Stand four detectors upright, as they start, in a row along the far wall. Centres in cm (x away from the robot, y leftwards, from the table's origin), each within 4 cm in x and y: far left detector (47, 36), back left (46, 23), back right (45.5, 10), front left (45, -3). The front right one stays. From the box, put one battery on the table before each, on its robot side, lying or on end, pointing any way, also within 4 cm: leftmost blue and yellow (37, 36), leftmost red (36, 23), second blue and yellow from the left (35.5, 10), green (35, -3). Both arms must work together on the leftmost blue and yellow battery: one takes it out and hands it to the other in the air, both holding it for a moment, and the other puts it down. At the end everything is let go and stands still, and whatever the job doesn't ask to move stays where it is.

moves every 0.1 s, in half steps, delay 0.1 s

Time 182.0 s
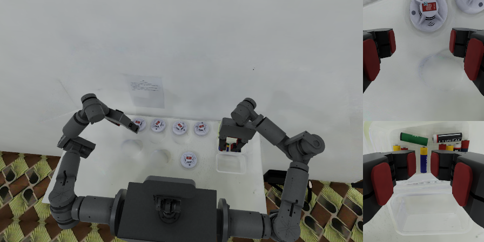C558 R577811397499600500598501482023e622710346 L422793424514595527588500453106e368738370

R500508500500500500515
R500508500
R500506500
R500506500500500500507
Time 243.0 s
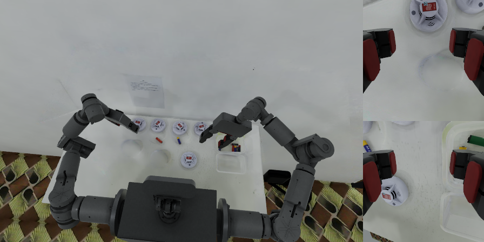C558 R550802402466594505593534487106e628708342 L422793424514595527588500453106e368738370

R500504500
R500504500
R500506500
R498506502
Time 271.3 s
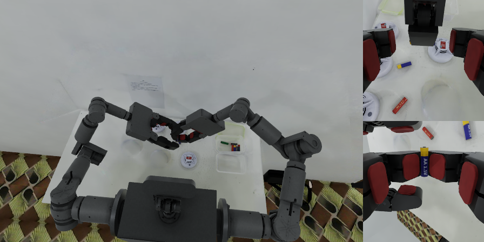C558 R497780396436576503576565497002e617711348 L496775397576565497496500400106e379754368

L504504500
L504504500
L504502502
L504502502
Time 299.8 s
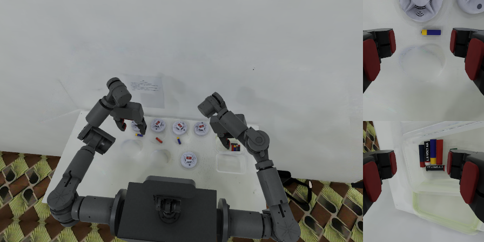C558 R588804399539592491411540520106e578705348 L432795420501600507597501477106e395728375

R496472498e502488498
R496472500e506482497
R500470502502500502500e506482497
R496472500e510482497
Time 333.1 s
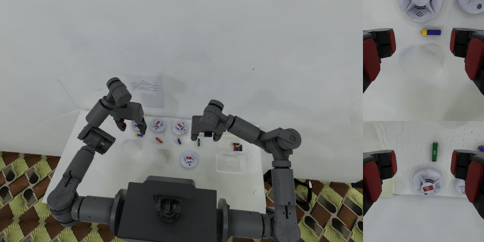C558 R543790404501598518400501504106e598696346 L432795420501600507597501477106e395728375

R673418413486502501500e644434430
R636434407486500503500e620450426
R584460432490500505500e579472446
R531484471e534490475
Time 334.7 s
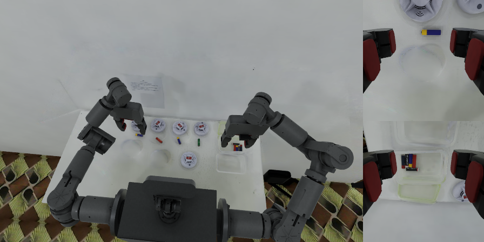C558 R578775386500600508400500504106e626684332 L432795420501600507597501477106e395728375

hold
hold
hold
hold
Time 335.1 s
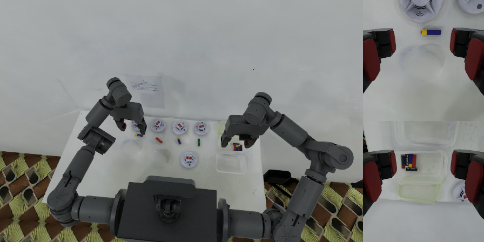C558 R578775386500600508400500504106e626684332 L432795420501600507597501477106e395728375

done
